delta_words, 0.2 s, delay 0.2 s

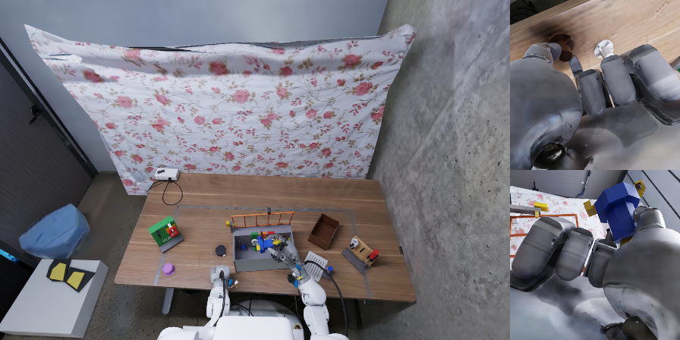R 40 1002 461, -89 -46 -3, 13 -19 -97, 33, tips -53 -139 234, -51 -183 235, -22 -137 133, -3 -139 130, 16 -145 125. L -155 1303 416, -15 99 -6, -41 -1 91, 13, tips -70 152 218, -72 175 219, -35 144 124, -15 144 123, 4 153 118. Camera 1332, -1 76 65, 100 2 0

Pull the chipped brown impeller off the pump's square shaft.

R right 0 close 33t500500500i500500500m500500500 L down 7 near 2 tipaway 0 close 13t500500500i500500500m500500500
